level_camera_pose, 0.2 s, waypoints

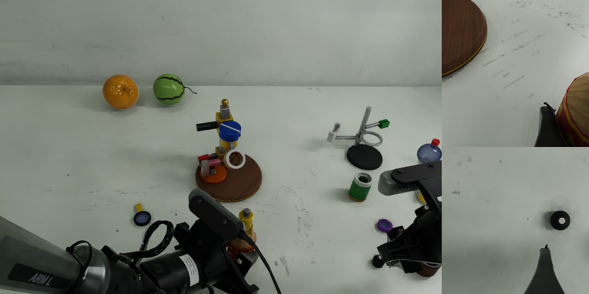R 261 454 285, -9 94 33, 96 0 27, 42. L 36 494 315, 59 53 60, 71 2 -71, 41. Camera 527, 1 67 74, 100 -1 0
R565614321491594533596500527042 L509624329559553560571502429041

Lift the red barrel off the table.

R565613321491594532596500527041 L510625330560550562572500430000
